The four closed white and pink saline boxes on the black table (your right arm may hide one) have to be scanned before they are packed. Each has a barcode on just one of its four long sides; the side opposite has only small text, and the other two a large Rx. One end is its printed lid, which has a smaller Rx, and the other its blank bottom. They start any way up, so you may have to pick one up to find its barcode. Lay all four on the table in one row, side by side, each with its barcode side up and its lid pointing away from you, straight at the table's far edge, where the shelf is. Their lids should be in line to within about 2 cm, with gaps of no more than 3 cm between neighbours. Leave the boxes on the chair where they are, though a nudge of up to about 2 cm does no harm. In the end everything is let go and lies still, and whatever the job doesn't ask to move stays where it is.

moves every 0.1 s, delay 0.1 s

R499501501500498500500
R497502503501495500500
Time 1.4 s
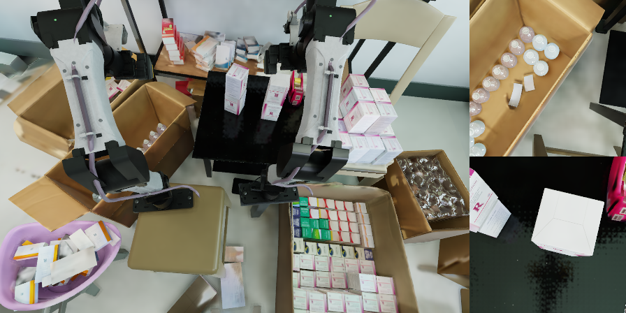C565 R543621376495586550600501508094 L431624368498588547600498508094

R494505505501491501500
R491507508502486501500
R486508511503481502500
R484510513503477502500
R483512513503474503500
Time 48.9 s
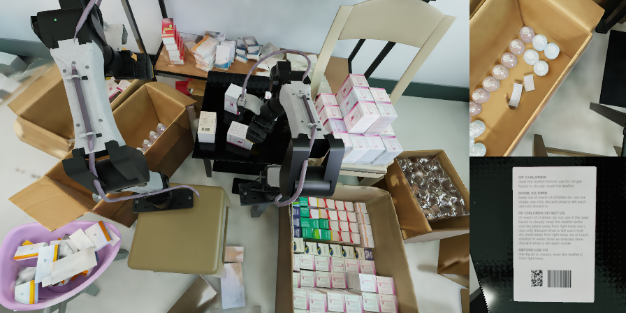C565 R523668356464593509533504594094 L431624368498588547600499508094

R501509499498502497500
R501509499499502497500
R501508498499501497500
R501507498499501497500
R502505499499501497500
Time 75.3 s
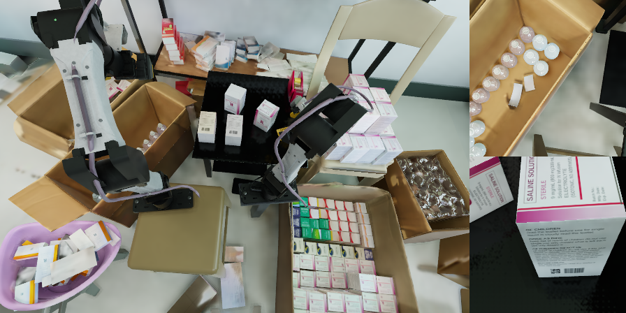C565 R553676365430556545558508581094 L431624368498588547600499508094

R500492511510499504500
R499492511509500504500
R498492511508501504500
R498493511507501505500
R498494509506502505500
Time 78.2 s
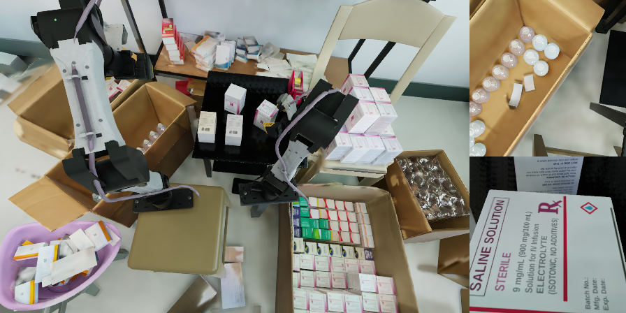C565 R541682378426544551557499582094 L431624368498588547600499508094

R492499501495503504500
R496498500497503503460
R497497499498502502460
R498497498498502502460
R498497498499501501460
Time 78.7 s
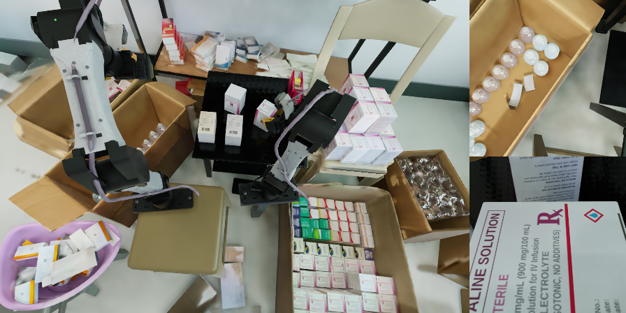C565 R540683379426543551558503581056 L431624368498588547600499508094

R498497498499501501460
R499497498500501500460
R499497499500501500460
R499497499
R498490498
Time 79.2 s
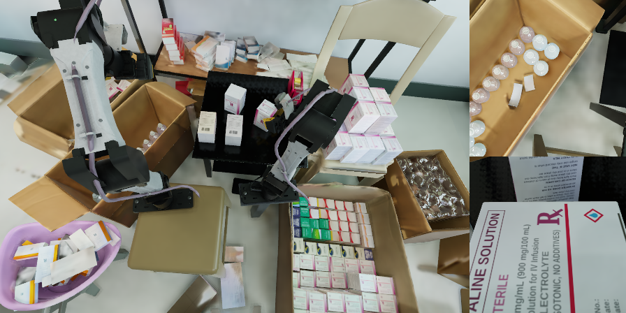C565 R540682378426544551558504581054 L431624368498588547600499508094

R498483498
R499479499498504497490
R500478501497506493490
R499483500492510489490
R498491497487513488490
R499499495483516487490
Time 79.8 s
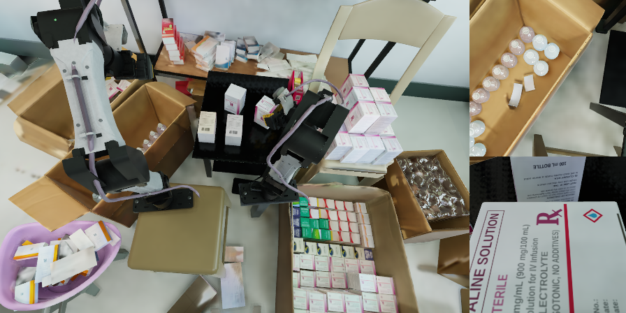C565 R538675378435555553563500578054 L431624368498588547600499508094

R501503494481518487490
R503505494481519486490
R504505494481520486490
R505504493480521486490
R507501494481521486490
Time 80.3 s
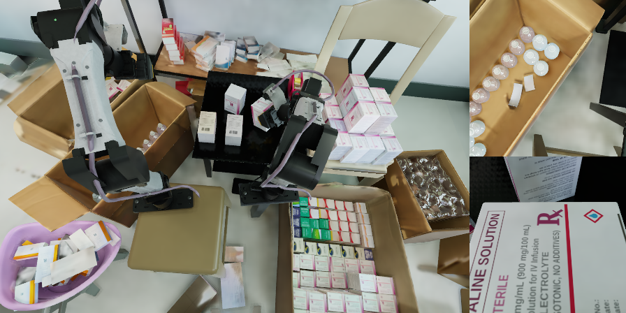C565 R534677373454577544574506567054 L431624368498588547600499508094

R509496499483522485490
R511490504486521483490
R511487505487521484490
R512488505487522484490
R511490505486522485490
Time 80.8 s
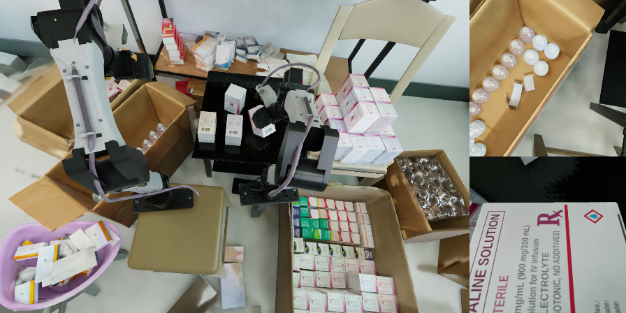C565 R533677371473592529584508553053 L431624368498588547600499508094

R510491504485521486490
R510490505486521486490
R509490505487521487490
R508490505487520488490
R507491505486520488490
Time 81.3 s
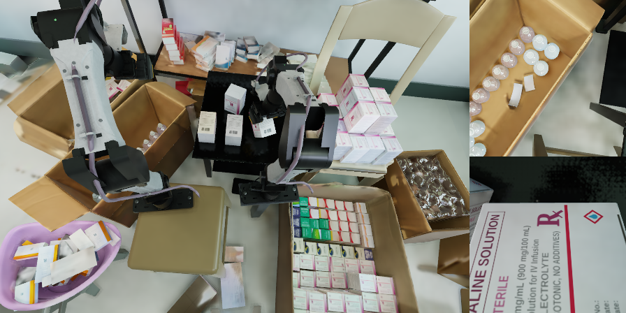C565 R533676368491600503594508532053 L431624368498588547600499508094

R505492505486519489490
R504494505487519490490
R504495504487518491490
R503496504486518491490
R502498504486517492490
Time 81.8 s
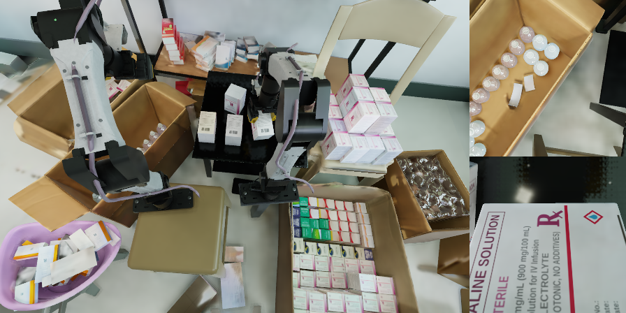C565 R532676366496597476599507512053 L431624368498588547600499508094

R501501503486517493490
R501503503487515494490
R500504502488514495490
R500505503492511496490
R500506503495509497490
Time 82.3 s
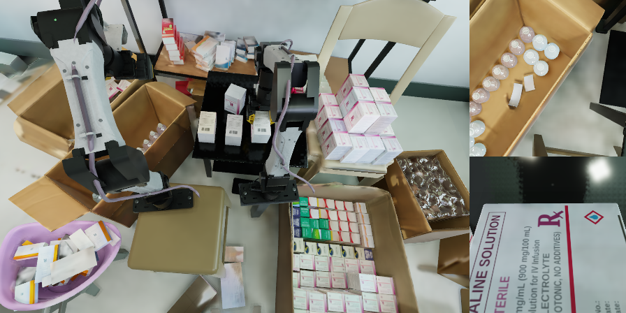C565 R531679365496591458600503497054 L431624368498588547600499508094

R501504503497507497490
R502504503499505498490
R502504504500504498490
R503505504501503498490
R504505504501503497490
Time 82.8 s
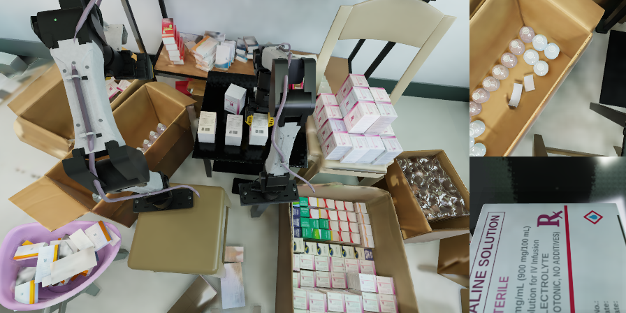C565 R530682365494589454600503493054 L431624368498588547600499508094

R504505502501503497490
R504505501500502497490
R504504500500502497490
R505503499500502497490
R505502499500502497490
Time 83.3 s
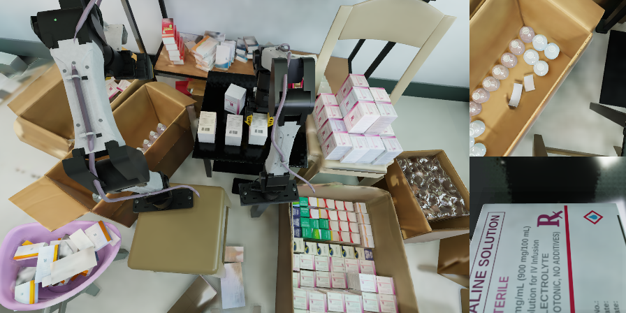C565 R530683366494589455600503493054 L431624368498588547600499508094

R504502499500502497490
R505502498500502497490
R505502498500502497490
R505502498499502497490
R505502498499502497490
R505502498500502497490
R505501499500502497490
R505501498500502497490
R505501498500502497490
R504501498500502497490
R505501498500502497490
R505501498500502497490
R505501498500502497490
R505501498500502497490
R505501498500502497490
R504501499
R504500500
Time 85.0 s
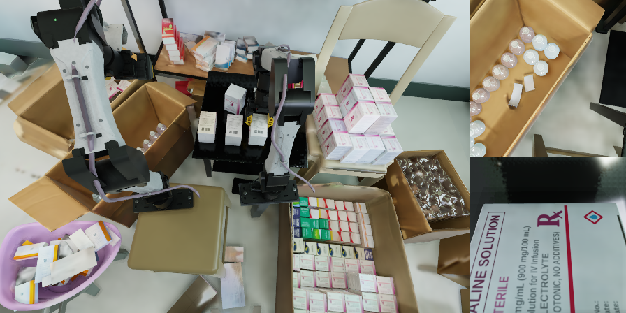C565 R530683366494589455600502491054 L431624368498588547600499508094

R503499500
R503499500
R503499500
R503499500
R503499500
R503499501
R503499501
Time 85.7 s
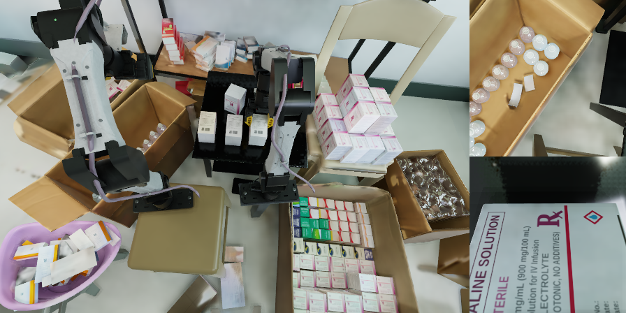C565 R530684366495589455600501491054 L431624368498588547600499508094

R502499501
hold
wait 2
R500503500
R500508499
R500511497
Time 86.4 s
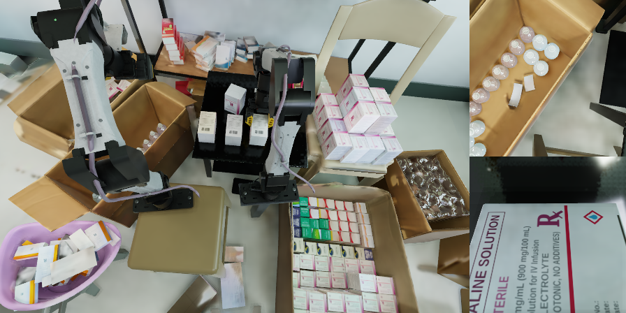C565 R531685366495590456600501491054 L431624368498588547600499508094

R500511496
R499509497
R499508497
R499505498498500500522
R500504498498500500522
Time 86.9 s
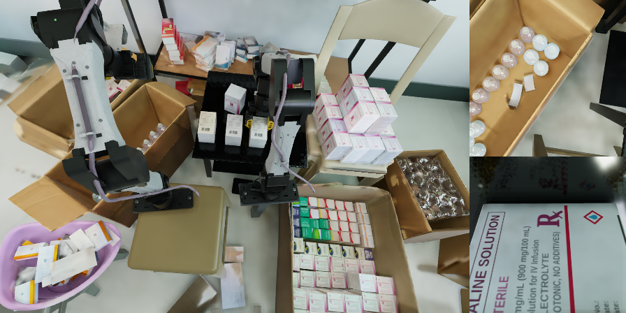C565 R531688365495590457600501491056 L431624368498588547600499508094

R499504498498500500518
R499504498
R499504498
R499504498
R500496500
R500489503
R500476508501499500500
R500466518505499500500
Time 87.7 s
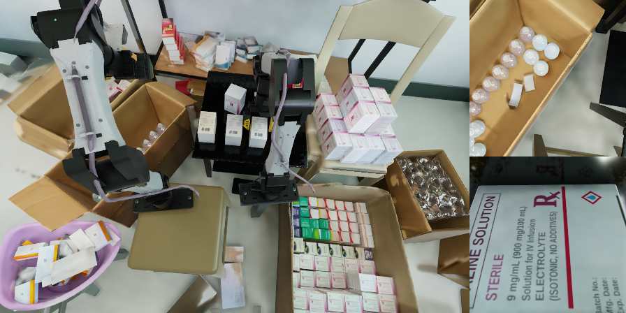C565 R531684365495588454600500491074 L431624368498588547600499508094

R497459525511494501500
R493455529516489501500
R488460528519483501520
R485466526519479502520
R483473524517476503509
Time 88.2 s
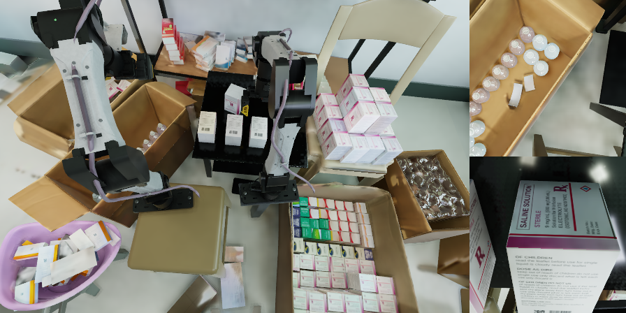C565 R528671374500595468600501503094 L431624368498588547600499508094

R483477524515475503500
R481479525515473504500
R480480527515472504500
R479482527513472505500
R479483527511471505500
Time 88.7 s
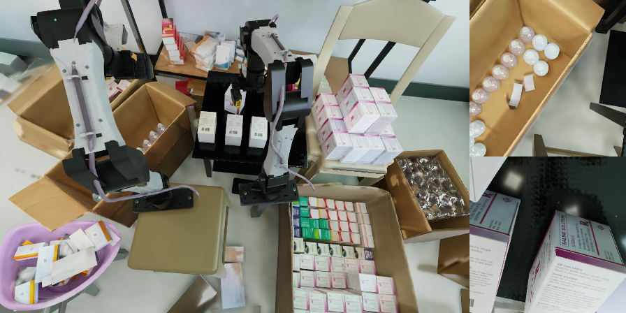C565 R522666380503598481595503530094 L431624368498588547600499508094

R478486527510471505500
R477491527508470504500
R477492526507470504500
R476492527507470505500
R476490526507470506500
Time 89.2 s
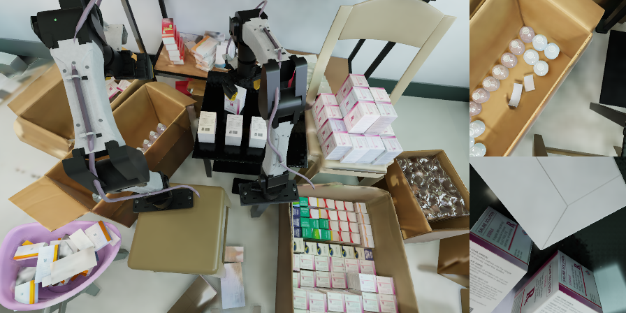C565 R514663389502600491581504559094 L431624368498588547600499508094

R475490526507470507500
R475489524507470508500
R474489523506470509500
R479492516504477507500
R480497513502479505500
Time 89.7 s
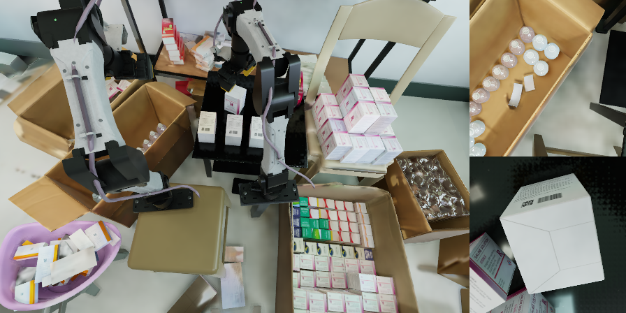C565 R508660399497600499559502581094 L431624368498588547600499508094

R481502511501480503500
R483502508500484503500
R488505503499488500500
R491505501498491499500
R492506501498493498500
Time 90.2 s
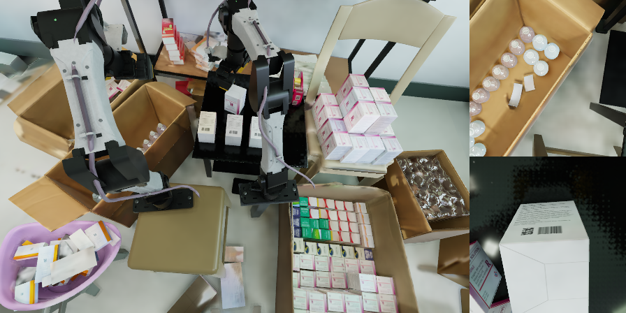C565 R505663401497600497546504588094 L431624368498588547600499508094

R494505502499494498500
R495505502500495497500
R496504502500496497500
R496505501499496497500
R496505501499496497500
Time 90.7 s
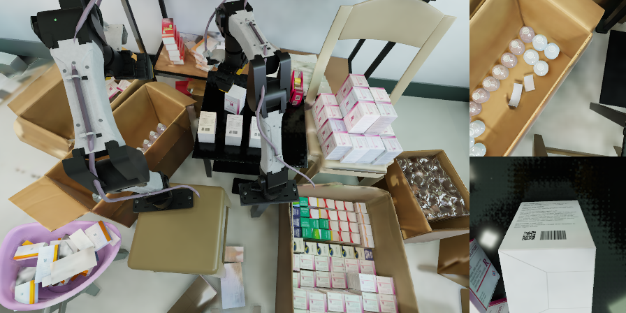C565 R505665401500600496545504589094 L431624368498588547600499508094

R496505501499497497500
R495502501500497498500
R495502501500497499500
R495501501500497499500
R495501501
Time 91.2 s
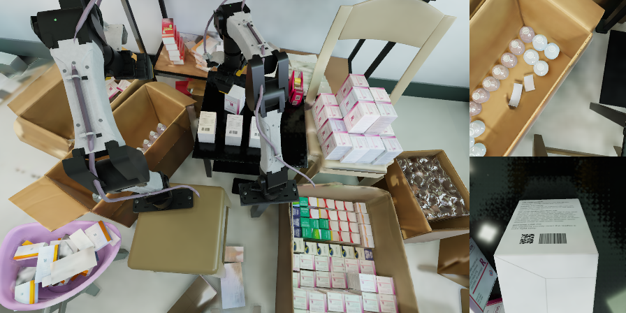C565 R505666401503600495544503590094 L431624368498588547600499508094

R495501501
R495500500
R495500500
R495500500
R495500500
R495500500
R494500500
R495500501
R497500502
